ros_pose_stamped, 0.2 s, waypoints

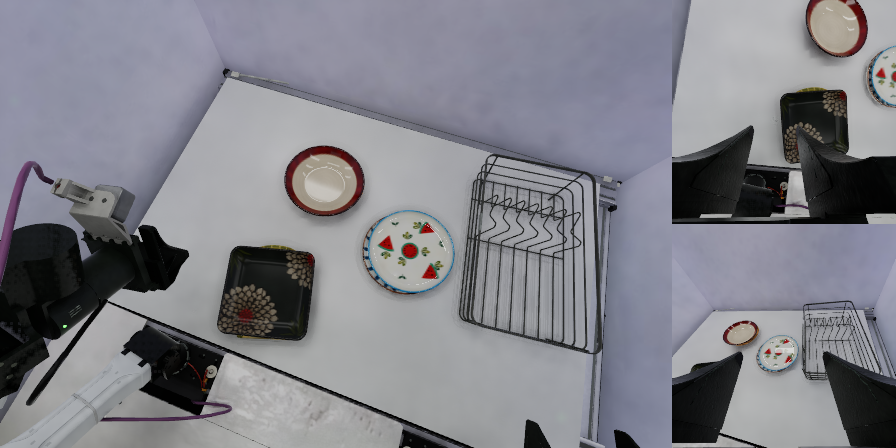R 148 -269 403, 98 22 2, 22 -96 -18, 92. L 192 294 249, 77 3 -63, 15 -98 13, 50. Camera 159 -21 748, 32 12 -94, 33 -94 -1
right_pose: {position: {x: 0.1477, y: -0.2690, z: 0.4029}, orientation: {x: -0.700, y: -0.013, z: -0.700, w: 0.142}}
right_gripper: {position: 0.0924}
left_pose: {position: {x: 0.1920, y: 0.2938, z: 0.2490}, orientation: {x: 0.898, y: 0.098, z: 0.427, w: 0.028}}
left_gripper: {position: 0.0497}

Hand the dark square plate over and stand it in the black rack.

left_pose: {position: {x: 0.2095, y: 0.2828, z: 0.2167}, orientation: {x: 0.930, y: 0.071, z: 0.352, w: 0.076}}
left_gripper: {position: 0.0304}
